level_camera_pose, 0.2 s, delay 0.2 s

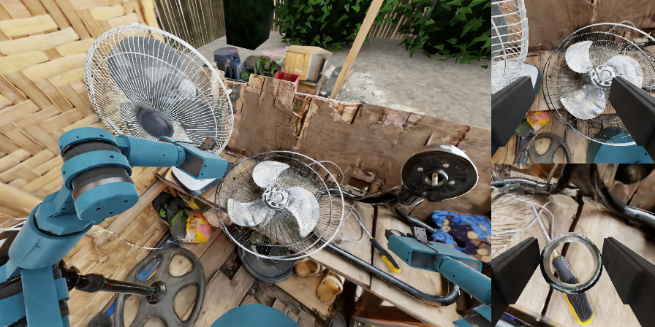R 466 608 178, 15 75 65, 98 -1 -21, 55. L -100 357 323, 38 74 56, 83 0 -56, 67. Camera 727, -5 76 65, 100 7 0
R616652294515575565598499479055 L475589331538574556583500444067

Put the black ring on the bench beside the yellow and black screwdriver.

R619657297514574566598500479050 L476589330537575555582501443068
